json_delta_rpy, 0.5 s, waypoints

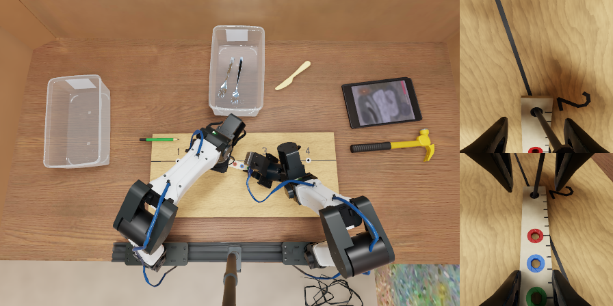R 277 -44 34, 23 75 -62, 96 -29 0, 26. L 303 46 52, 1 -1 -100, 96 -27 1, 44. Camera 145 0 919, 20 2 -98, 0 -100 -2

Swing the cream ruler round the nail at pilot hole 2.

{"right": {"position": {"x": -0.6, "y": -46.0, "z": 23.6}, "rotation": {"roll": -1.4, "pitch": 3.3, "yaw": -9.1}, "grip": 0.54}, "left": {"position": {"x": -2.0, "y": 1.3, "z": -25.6}, "rotation": {"roll": 1.8, "pitch": 2.4, "yaw": -0.5}}}
